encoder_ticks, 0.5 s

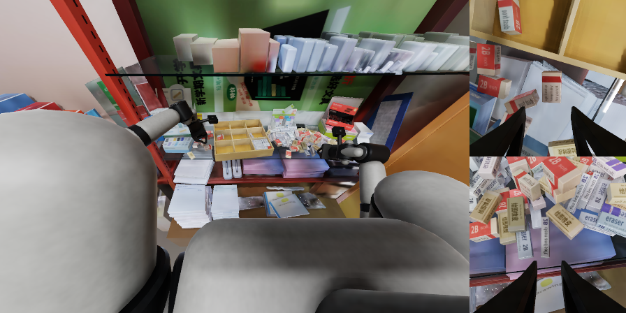R joints 11 26 29 -130 36 73 -1, 524 -364 60, 73 -2 -68, -10 -99 -8, 23. L joints -43 44 -38 -94 -6 46 -64, 604 223 76, 23 -21 -95, -91 -39 -13, 43. Torso joints 519. Base. Camera 63 60 512, 69 0 -72, 0 -100 0
2168,2340,2373,566,2461,2880,2037,23,1555,2549,1620,981,1983,2569,1324,43,519,0,0,2048

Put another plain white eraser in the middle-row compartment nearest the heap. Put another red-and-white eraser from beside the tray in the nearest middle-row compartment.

2163,2340,2357,581,2455,2867,2042,24,1560,2535,1617,990,1977,2569,1329,44,519,0,0,2048
